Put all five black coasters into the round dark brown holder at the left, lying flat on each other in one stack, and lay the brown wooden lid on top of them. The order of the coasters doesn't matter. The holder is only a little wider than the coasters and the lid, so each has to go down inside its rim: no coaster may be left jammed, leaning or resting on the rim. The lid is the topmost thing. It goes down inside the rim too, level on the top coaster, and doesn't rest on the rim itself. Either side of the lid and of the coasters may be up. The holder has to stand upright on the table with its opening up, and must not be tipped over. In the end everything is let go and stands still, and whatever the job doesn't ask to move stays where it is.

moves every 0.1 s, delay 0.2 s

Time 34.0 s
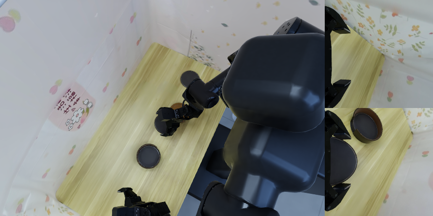C574 R491754301432572486480500598103e594684355 L450731213423564499498500600107e510636159

R496495463498492504490
R497496466498492503490
R497497478499495502490
R496497483
R496498483
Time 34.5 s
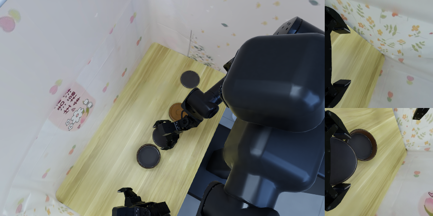C574 R489752284430567474466501594103e591687350 L450731213423564499498500600107e510636159

R497497482500499501490
R498499486
R498500489
R498499491
R499499492500499500490
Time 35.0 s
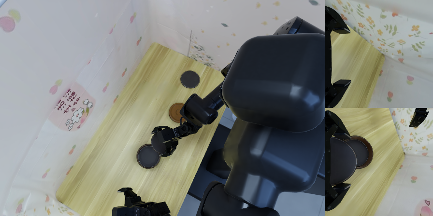C574 R487750276429566473465501594103e588688345 L450731213423564499498500600107e510636159

R499500492
R499500492
R498499493
R499499496
Re496499503
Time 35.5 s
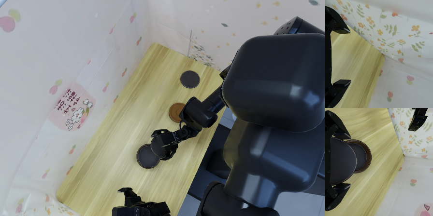C574 R487750272430566473464501593103e587688343 L450731213423564499498500600107e510636159

Re496499504
hold
hold
hold
hold
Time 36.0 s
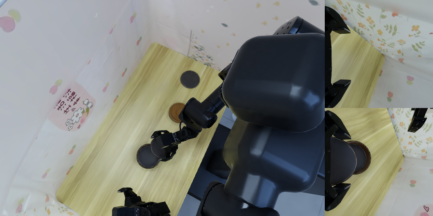C574 R487750272430566473464501593103e585688343 L450731213423564499498500600107e510636159

hold
R492499496500499501490
R485498491
R475496485500500502490
R470497482500500502490
R477497486
R478500488499500502490
R476504488
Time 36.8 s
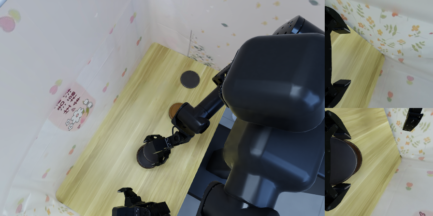C574 R477749266429564472464500593103e577688337 L450731213423564499498500600107e510636159

R478504488e477495487
R488508493e484496494
R497513499
R502515500
R501511499
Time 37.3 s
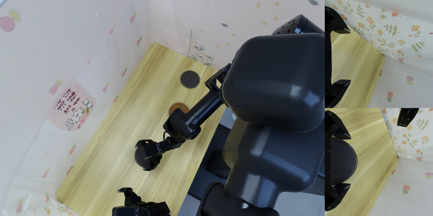C574 R469752261427563472464500593103e569686331 L450731213423564499498500600107e510636159

R502507498
R503506499
R504505499
R505506499e497499504
R506508500e497499505
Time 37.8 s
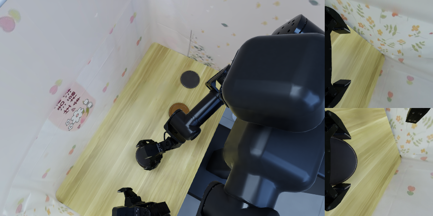C574 R469757262427563472464500593103e569686330 L450731213423564499498500600107e510636159

R503506502
R501503501
hold
hold
hold
